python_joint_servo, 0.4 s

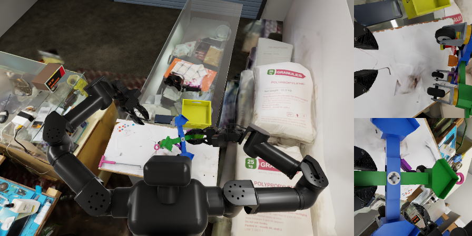R joints -85 -89 95 -131 -29 -15 34, 349 -101 134, 19 87 -45, 77 16 62, 24. L joints -104 49 -99 -86 43 4 -85, 451 133 133, -31 -53 -79, -86 50 1, 34. Camera -159 -7 1091, 55 -3 -84, -2 -100 3
right.servo_j([-1.485, -1.558, 1.654, -2.285, -0.511, -0.268, 0.593])
right.gripper.move(0.024)
left.servo_j([-1.810, 0.863, -1.726, -1.506, 0.758, 0.071, -1.484])
left.gripper.move(0.034)

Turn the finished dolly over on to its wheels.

right.servo_j([-1.557, -1.587, 1.583, -2.454, -0.712, 0.161, 0.714])
right.gripper.move(0.000)
left.servo_j([-1.830, 0.879, -1.739, -1.539, 0.721, 0.091, -1.468])
left.gripper.move(0.036)
